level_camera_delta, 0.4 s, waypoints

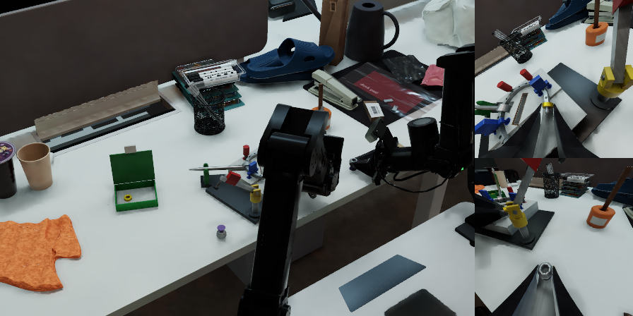R 283 896 1174, -83 38 42, 45 -1 89, 20. L 116 870 1130, -32 44 84, 92 34 17, 17. Camera 918, 0 60 80, 100 0 0

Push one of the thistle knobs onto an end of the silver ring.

R500493500500500500492 L500500500500500500513
